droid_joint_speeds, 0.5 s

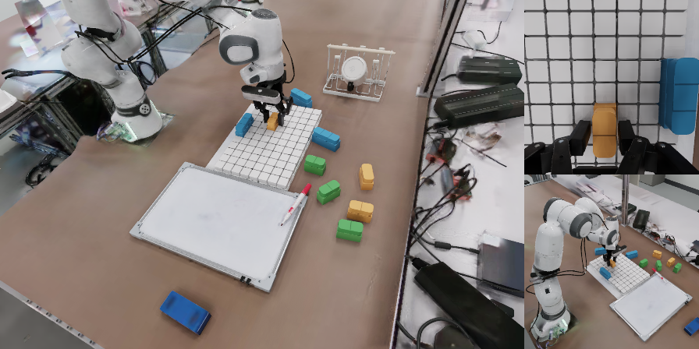R joints -15 18 29 -131 -16 145 116, 513 136 49, -1 0 -100, -100 -2 1, 35. Camera 879 -602 722, -34 56 -76, 91 41 -11

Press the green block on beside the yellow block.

[-0.06, -0.17, 0.06, 0.05, 0.19, -0.18, -0.27, 0.26]
